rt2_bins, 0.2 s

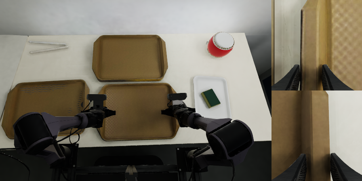R 244 -241 43, 43 -9 -90, 7 -99 13, 30. L 218 162 46, 41 15 -90, 8 -99 -13, 30. Camera -12 -13 942, 36 -1 -93, 3 -100 2

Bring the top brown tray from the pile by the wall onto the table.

0 128 129 127 129 128 129 96 128 128 128 128 126 126 98
